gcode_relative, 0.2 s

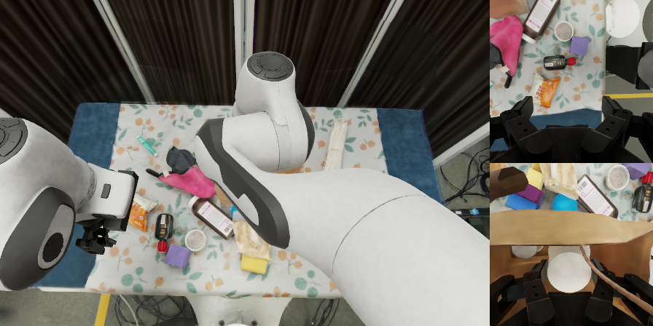R 512 7 216, -3 14 -99, -15 98 14, 52. L 329 246 301, -2 1 -100, -100 2 2, 85. Camera 217 -27 898, 38 4 -92, 7 -100 -2

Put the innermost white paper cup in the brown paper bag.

T1 G91 G1 X-0.8 Y4.4 Z-35.9 A0.0 B0.0 C0.0 S52.3
